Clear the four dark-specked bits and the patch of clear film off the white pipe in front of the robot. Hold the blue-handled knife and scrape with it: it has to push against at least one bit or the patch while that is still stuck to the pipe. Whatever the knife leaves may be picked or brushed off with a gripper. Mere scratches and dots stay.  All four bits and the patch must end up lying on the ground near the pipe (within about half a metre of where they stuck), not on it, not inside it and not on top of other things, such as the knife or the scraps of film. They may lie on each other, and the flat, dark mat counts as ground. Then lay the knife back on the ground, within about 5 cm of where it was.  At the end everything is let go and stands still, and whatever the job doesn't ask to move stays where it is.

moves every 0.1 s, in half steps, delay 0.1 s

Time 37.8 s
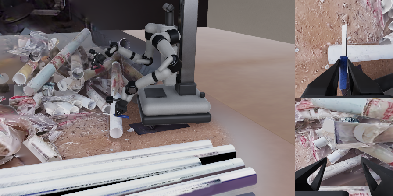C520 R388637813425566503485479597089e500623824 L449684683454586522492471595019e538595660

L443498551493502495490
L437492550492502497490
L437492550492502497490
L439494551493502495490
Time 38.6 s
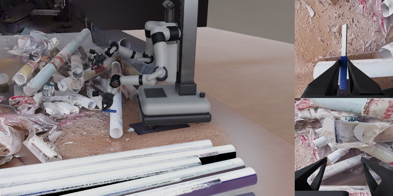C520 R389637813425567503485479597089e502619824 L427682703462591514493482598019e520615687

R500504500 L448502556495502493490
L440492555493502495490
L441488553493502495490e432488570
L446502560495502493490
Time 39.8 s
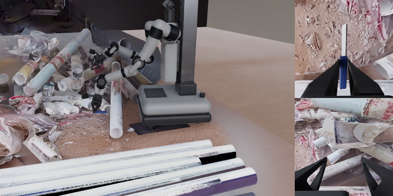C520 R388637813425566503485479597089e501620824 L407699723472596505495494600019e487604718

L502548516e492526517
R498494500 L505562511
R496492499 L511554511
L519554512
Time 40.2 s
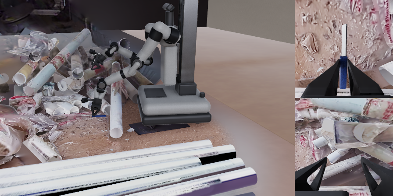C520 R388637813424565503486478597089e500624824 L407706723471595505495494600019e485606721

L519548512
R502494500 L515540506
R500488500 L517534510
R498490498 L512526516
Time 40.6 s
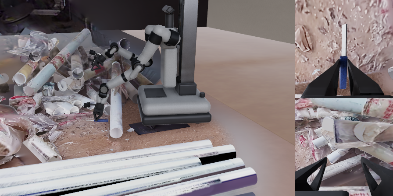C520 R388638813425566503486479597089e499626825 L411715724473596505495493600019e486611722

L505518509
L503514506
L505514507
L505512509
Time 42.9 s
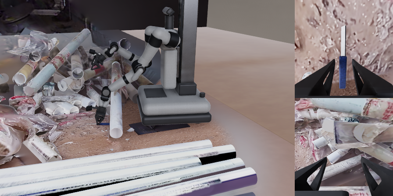C520 R388637813425566503485479597089e498627825 L413720725472596506496493600044e487615726

hold
hold
L500496500500500502500
L498488500499500506500
L496468487499498508500
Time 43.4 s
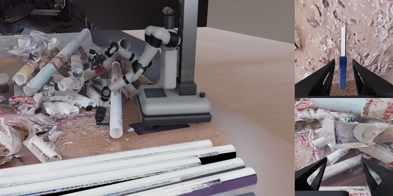C520 R388636813425566503485479597089e498627825 L412719725470595506496493600044e490617726

R502504502 L498462498499500504500
R502506500 L508456503501500504500e564554490
R500508500 L520440501501500504519e570554487
R500508500 L522418487497498508519
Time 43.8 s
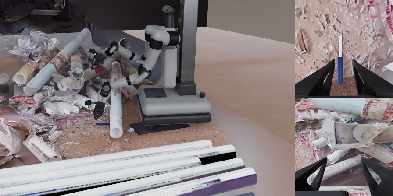C520 R388637813425566503485479597089e498625825 L410707728464593508498491600052e500625726

L516406486497498510527
L515406492499498510518
L512420500499500508520
L512434498499500504512
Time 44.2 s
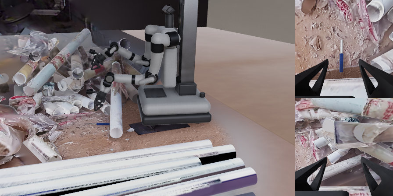C520 R388637813425566503485479597089e499626825 L411686725455589506496492600083e509631726

L510470497500500500506
L506492497
L508506499
L506506499
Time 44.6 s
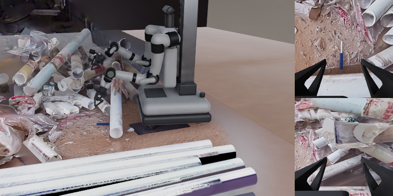C520 R388637813425566503485479597089e499626825 L411681725454589506496491600089e511632725

L506506499
L504504499
hold
hold
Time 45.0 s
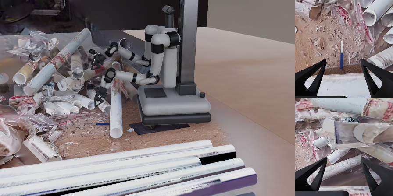C520 R388637813425566503485479597089e499626825 L412682724454589506496491600089e511632725

hold
hold
hold
hold
hold
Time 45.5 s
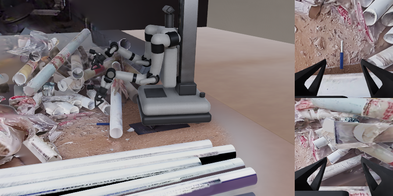C520 R388637813425566503485479597089e499626825 L412682725455589506496492600089e511632725

hold
hold
hold
hold
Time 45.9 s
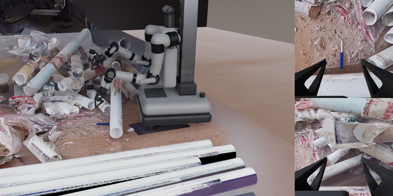C520 R388637813425566503485479597089e499626825 L412682725455589506496492600089e511632725

hold
hold
hold
hold
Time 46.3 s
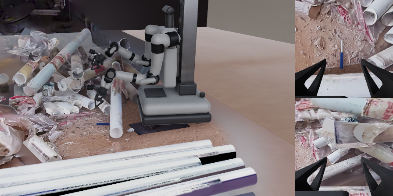C520 R388637813425566503485479597089e499626825 L412682725455589506496492600089e511632725

done
